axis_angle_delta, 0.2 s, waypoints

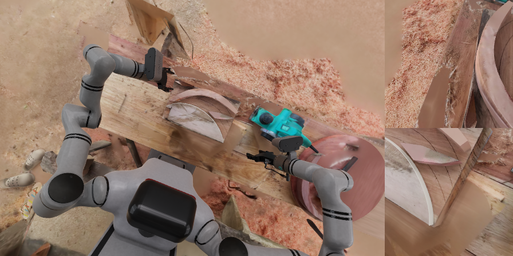R 245 -320 164, -14 26 -95, 47 -83 -30, 62. L 393 152 137, 16 -50 -85, -95 -32 1, 64. Camera 313 14 908, -9 -4 -99, 39 -92 0

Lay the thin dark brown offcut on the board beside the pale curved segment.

right gripper: 6.2
left position: -5.1 8.3 1.8; rotation: 0.91 -0.39 0.10 0.6; gripper: 6.4
